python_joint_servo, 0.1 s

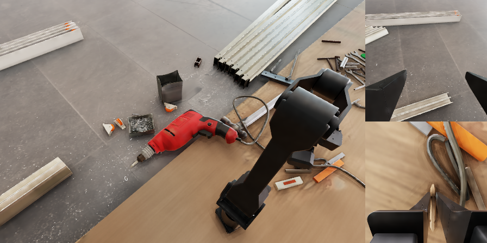R joints -72 102 55 -40 11 71, 63 -526 14, -16 -12 -98, -60 80 0, 8. L joints 0 70 74 -43 1 0, 356 230 295, 77 -1 -64, 0 -100 1, 86. Camera -81 -45 651, 53 -27 -81, -46 -89 0
right.servo_j([-1.252, 1.772, 0.966, -0.695, 0.195, 1.233])
right.gripper.move(0.008)
left.servo_j([0.008, 1.225, 1.290, -0.759, 0.019, -0.003])
left.gripper.move(0.086)

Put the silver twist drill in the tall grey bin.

right.servo_j([-1.241, 1.739, 0.977, -0.728, 0.196, 1.228])
right.gripper.move(0.000)
